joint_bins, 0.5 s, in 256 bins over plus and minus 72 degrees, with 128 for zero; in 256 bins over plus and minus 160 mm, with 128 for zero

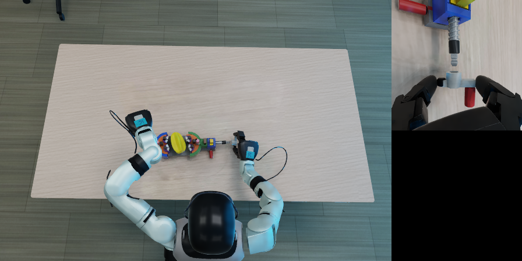R joints -46 -32 67 39 4 11 -60, 370 -120 53, 52 38 -76, 81 5 58, 54, tips -14 50 128, -14 113 126, -47 42 56. L joints -108 73 -91 -10 -12 70 -18, 353 237 257, 1 1 -100, 98 19 1, 21, tips 10 65 126, 11 95 129, 46 40 54. Camera 59 57 1200, 30 0 -95, 3 -100 1

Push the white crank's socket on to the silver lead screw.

128 131 128 126 128 133 127 32 128 128 128 128 128 128 128 128 128 128 128 128 128 128 128 128 49 128 128 128 128 128 128 128 128 128
